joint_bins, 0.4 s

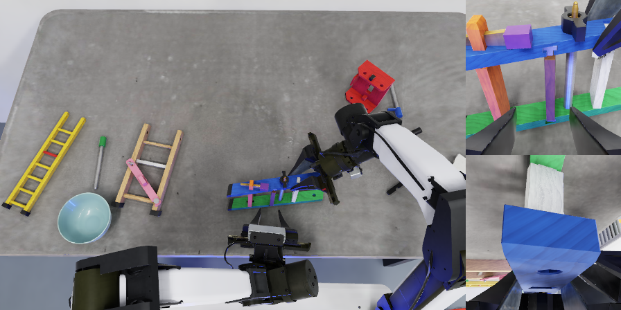R joints 13 104 71 -58 -47 93, 285 -113 98, -20 70 -68, -98 -18 10, 26. L joints -82 113 61 -9 -62 -58, 214 -60 77, 90 -8 -44, -9 -100 0, 38. Camera 13 15 839, 41 1 -91, 2 -100 0

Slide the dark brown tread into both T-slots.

128 127 128 128 129 128 1 129 127 127 131 129 131 114
